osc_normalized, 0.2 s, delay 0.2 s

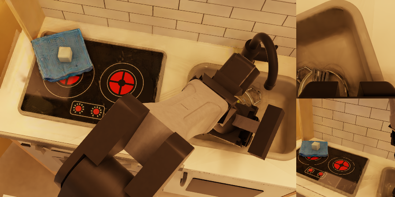R 368 -249 -38, 6 -46 -89, -94 26 -20, 4. Camera 97 -145 780, 35 6 -94, 18 -98 0

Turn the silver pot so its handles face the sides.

[0.001, -0.003, 0.049, -0.013, -0.034, 0.000, 1.00]
